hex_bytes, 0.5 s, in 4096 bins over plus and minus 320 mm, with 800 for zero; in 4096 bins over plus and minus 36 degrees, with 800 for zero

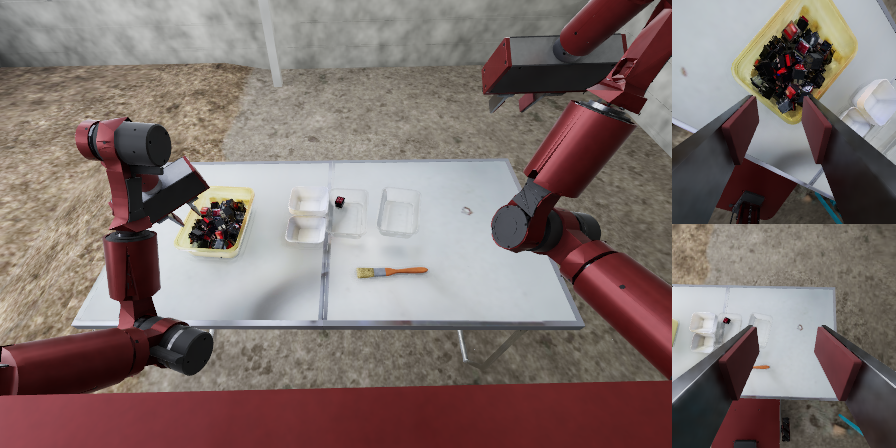R 301 318 523, -1 85 53, 100 0 1, 47. L -352 549 471, -1 95 31, 79 -19 58, 37. Base. Head 0 50. Camera 748, -2 78 62, 100 2 0

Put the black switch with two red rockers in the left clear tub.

8008008008008008007EF8008008008008008009F589B7DE80B800800
